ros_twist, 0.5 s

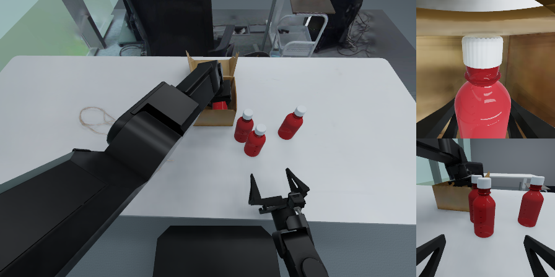R 384 -141 85, 99 16 -1, 16 -99 0, 99. L 678 -12 35, 8 -23 -97, -3 -97 23, 51. Base. Camera 219 23 580, 50 2 -87, 0 -100 -2

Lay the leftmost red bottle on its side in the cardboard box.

right_twist: {linear: {x: 0.000, y: 0.000, z: 0.000}, angular: {x: 0.00, y: 0.00, z: 0.00}}
right_gripper: {position: 0.099}
left_twist: {linear: {x: 0.000, y: 0.000, z: 0.000}, angular: {x: 0.01, y: 0.00, z: 0.00}}
left_gripper: {position: 0.010}
cmd_vel: {linear: {x: 0.000, y: 0.000}, angular: {z: 0.000}}
